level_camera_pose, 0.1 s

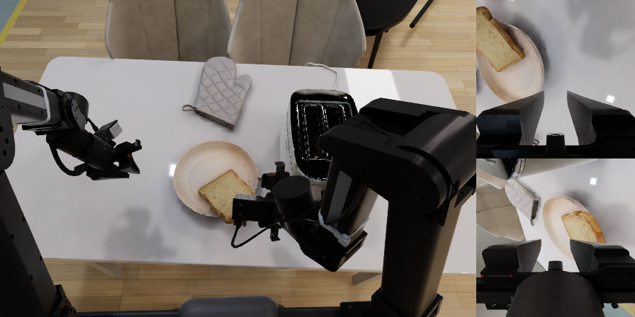R 67 634 293, -36 62 70, -3 74 -68, 45. L -234 648 335, 42 90 4, -90 43 -13, 30. Camera 791, 2 86 50, 100 -2 0
R517659323464562570497574432045 L442662334542590504410543487030

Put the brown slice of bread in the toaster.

R515665319464566566510573433044
